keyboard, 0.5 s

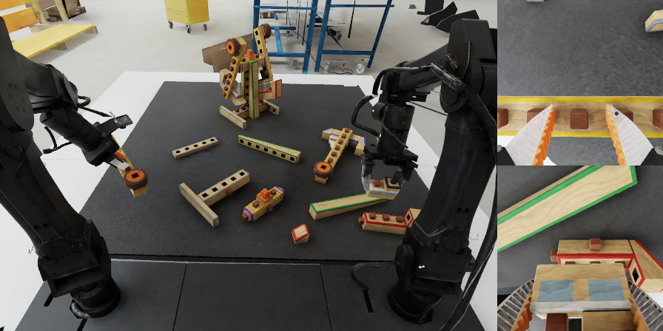R 329 457 471, -5 93 -36, 99 0 -14, 63. L -321 428 529, 31 89 35, 61 10 -79, 41. Camera 557, 0 64 77, 100 -1 0

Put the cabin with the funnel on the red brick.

R> f12 s11 k2 e1 x12 L> z5
